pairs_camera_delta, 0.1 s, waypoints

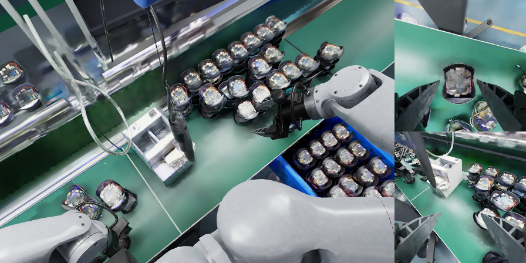R 168 -35 709, -66 17 73, 24 -87 43, 78. L -238 325 742, 5 43 90, -63 72 -30, 72. Camera 841, -1 -40 -92

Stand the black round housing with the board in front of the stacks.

R: position x=+8 y=-18 z=+7 rotation rx=-1.6 ry=+5.8 rz=+4.4 grip=+1 | L: position x=+0 y=+4 z=+6 rotation rx=+0.2 ry=-0.2 rz=+0.0 grip=+1
